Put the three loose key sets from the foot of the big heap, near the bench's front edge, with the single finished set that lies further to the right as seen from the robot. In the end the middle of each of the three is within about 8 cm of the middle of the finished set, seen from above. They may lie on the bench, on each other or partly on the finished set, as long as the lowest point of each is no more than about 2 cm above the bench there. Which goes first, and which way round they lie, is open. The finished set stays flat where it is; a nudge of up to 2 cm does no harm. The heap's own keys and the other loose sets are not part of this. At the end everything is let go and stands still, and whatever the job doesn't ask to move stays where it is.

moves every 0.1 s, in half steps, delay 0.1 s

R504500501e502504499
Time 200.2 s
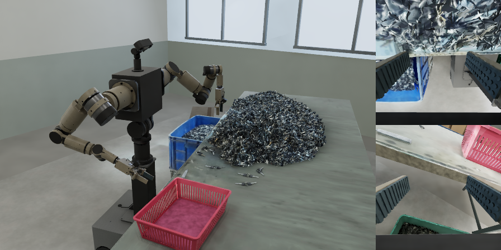C520 R456700607587538467478469407077e329661659 L553683813502600497464498407076e530649853

R515496501505502496500e509514495
R533492503510504492500e519528489
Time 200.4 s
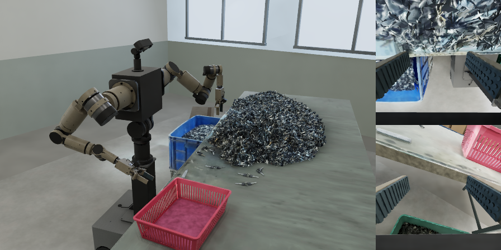C520 R458700607587537467477471407077e330663659 L553683813502600497464498407076e530649853

R547490507516506490500e530542483
R560486515519506489500e541550477
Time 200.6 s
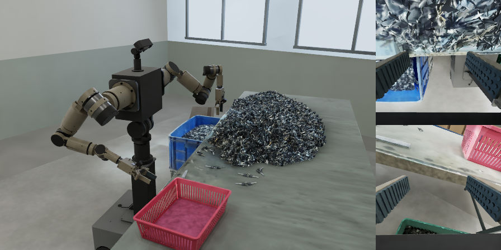C520 R462699608587536467474478406077e333667657 L553683813502600497464498407076e530649853

R573484521523506488500e552558473
R581480531526504489500e563562467
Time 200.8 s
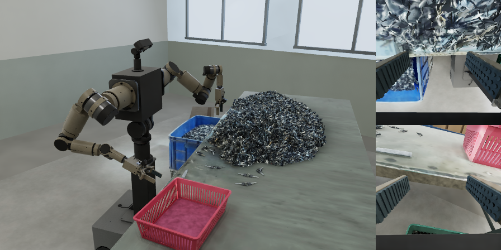C520 R470698610588536468470488405077e338673654 L553683813502600497464498407076e530649853

R587476541526500489500e574562463
R590474551526498491500e585560459
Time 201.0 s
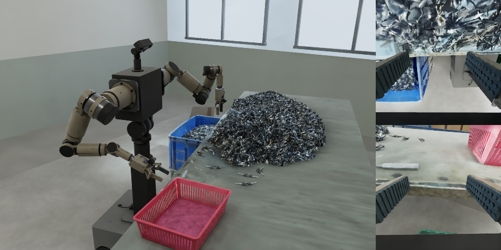C520 R480696614589535471470499405077e346680650 L553683813502600497464498407076e530649853

R589472560526496495500e595556456
R586466569522492496500e602548453
